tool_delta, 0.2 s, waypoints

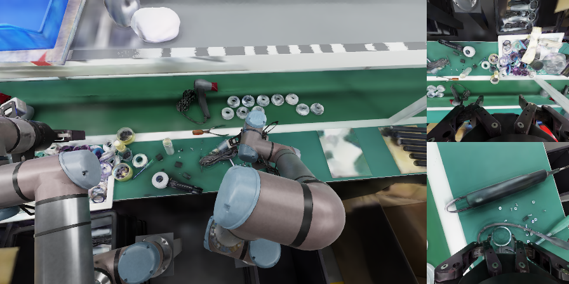R 197 941 388, 0 100 -1, -21 -1 -98, 49. L -423 561 266, -6 90 43, -100 -3 -9, 87. Camera 968, 4 91 42, 100 -5 0

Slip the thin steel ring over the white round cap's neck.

R474508443500500500459 L501556501500500500501
